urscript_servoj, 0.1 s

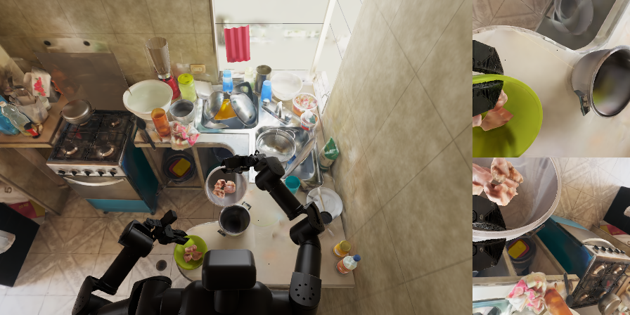R joints -68 -18 52 -72 5 18 63, 640 49 273, 29 66 -70, 86 13 48, 9. L joints 8 56 0 -129 17 57 -61, 336 225 88, 10 -60 -80, -88 -43 21, 6. Camera -86 -39 1411, 57 2 -82, 1 -100 -1
servoj([-1.1926, -0.3162, 0.9089, -1.2586, 0.0810, 0.3151, 1.1039]) # right
rq_move(230) # right
servoj([0.1414, 0.9784, 0.0050, -2.2438, 0.3011, 0.9950, -1.0726]) # left
rq_move(238) # left

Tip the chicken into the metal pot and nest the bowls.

servoj([-1.1942, -0.3142, 0.9107, -1.2581, 0.0834, 0.3165, 1.0986]) # right
rq_move(255) # right
rq_move(255) # left
